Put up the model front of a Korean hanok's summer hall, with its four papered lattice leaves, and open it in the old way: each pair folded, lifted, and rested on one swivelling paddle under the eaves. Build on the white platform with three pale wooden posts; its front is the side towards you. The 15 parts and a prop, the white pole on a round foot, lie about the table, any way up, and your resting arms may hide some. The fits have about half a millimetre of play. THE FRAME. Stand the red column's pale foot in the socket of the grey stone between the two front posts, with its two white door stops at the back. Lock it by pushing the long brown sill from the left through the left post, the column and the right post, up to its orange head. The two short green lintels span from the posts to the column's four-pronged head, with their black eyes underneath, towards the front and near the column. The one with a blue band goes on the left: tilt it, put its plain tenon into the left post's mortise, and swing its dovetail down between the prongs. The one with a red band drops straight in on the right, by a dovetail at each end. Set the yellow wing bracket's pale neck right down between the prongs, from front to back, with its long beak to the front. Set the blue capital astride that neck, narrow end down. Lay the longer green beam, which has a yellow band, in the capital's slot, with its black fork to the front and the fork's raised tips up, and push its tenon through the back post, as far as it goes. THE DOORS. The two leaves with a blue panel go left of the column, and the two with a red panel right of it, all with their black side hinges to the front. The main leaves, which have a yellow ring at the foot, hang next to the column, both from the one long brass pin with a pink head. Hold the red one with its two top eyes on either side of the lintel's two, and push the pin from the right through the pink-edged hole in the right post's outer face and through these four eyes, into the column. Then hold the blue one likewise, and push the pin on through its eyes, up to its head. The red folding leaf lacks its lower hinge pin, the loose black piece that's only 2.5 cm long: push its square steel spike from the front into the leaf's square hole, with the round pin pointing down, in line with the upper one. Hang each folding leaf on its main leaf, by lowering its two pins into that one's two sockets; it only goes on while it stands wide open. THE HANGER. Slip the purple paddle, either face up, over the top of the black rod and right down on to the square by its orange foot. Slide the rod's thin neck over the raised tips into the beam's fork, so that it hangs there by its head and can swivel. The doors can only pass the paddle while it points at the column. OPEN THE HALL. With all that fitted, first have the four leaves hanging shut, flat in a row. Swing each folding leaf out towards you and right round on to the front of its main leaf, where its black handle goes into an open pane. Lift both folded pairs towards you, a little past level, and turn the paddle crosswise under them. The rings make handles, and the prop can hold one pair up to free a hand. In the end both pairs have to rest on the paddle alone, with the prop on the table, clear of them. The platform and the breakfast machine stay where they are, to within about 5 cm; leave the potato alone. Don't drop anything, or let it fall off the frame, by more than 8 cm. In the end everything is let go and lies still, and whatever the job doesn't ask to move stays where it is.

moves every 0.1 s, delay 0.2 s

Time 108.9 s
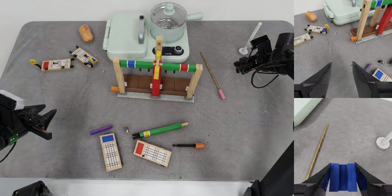C560 R589650378473575560592503538040 L431627313535557574590500457032

R453459483488516498490
R452460482490517497490
R453461481493517495490
R453462480496517495490
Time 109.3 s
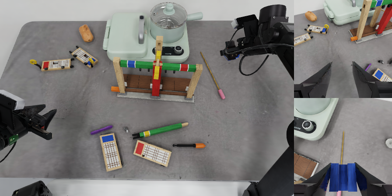C560 R569633374482583553597505524040 L431627313535557574590500457032

R453463478499517495490
R453463477502517495490
R453466476505516496490
R452470476507516496490
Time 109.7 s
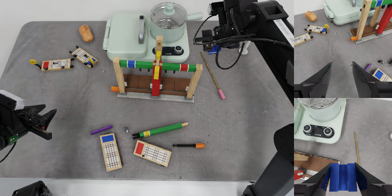C560 R548618367495584554600500509040 L431627313535557574590500457032

R450475478509514498490
R449478479511513499490
R449490485512510501490
R450499490512508502490
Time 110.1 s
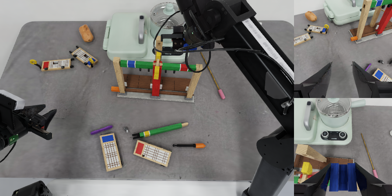C560 R525608359504578562600498496040 L431627313535557574590500457032

R464511499509505502490
R477518503506504501490
R493516506504504500490
R499513504503503500490
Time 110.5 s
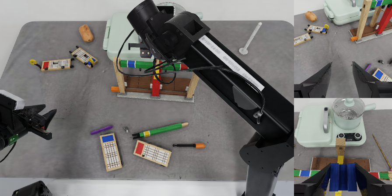C560 R509612356505573568600500493040 L431627313535557574590500457032

R502507502503502500490
R503500501503502500490
R503495502503502500490
R504496501503502499490
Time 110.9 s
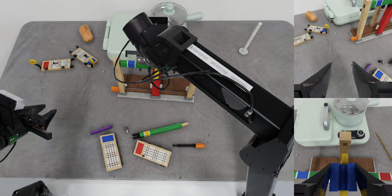C560 R508618357505572569600500492040 L431627313535557574590500457032

R504497501502502499490
R504497501502502499490
R504496501502502499490
R504496501502502499490
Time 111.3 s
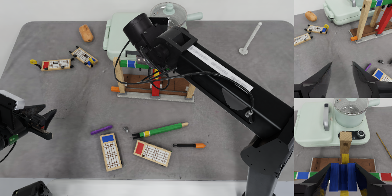C560 R508618357505572569600500492040 L431627313535557574590500457032

R504496501502502499490
R504496501502502499490
R504496501502502499490
R503497500
R502497500
R501498500
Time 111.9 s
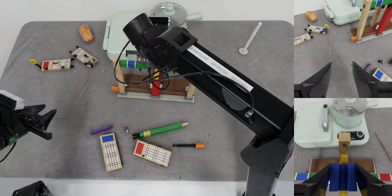C560 R508618357506572570600500491040 L431627313535557574590500457032

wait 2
R501501500
R500503500501500501490
R500506500
R500507501
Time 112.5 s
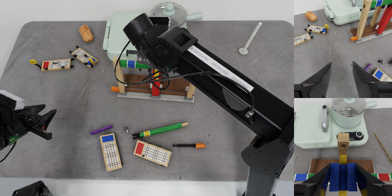C560 R509618357507571570600500491040 L431627313535557574590500457032

R500508501
R500509501
R500509501
R499509501
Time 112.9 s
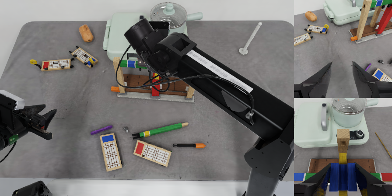C560 R509622357507571570600500490040 L431627313535557574590500457032

R499507500
R499507499
R499507498497498499490
R499507498497498499490
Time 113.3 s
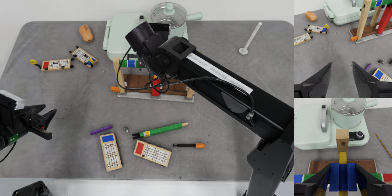C560 R509622358507569572599501489040 L431627313535557574590500457032

R499508498497498499490
R499508498497499500490
R499507498497499500490
R499507498497499500490
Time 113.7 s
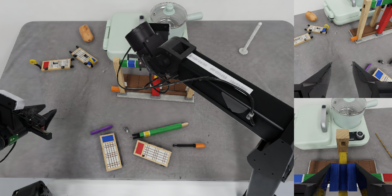C560 R509622358507569572599501490040 L431627313535557574590500457032

R499508498497499500490
R499508498497499500490
R499507498497499500490
R499507498497499500490
R499508498497499500490
R499504499497499500514
R500500500497499500514
R500500500498499499511
hold
R499495492
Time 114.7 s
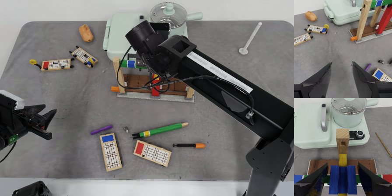C560 R509621358506570571599501490052 L431627313535557574590500457032

R498487484
R499480479
R499477476
R501475476500502501500
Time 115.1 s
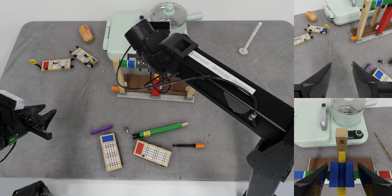C560 R509619355507571570600500491052 L431627313535557574590500457032

R501473476500503501500
R501478465497512507495
R502485453495520513495
R502515450490530516493
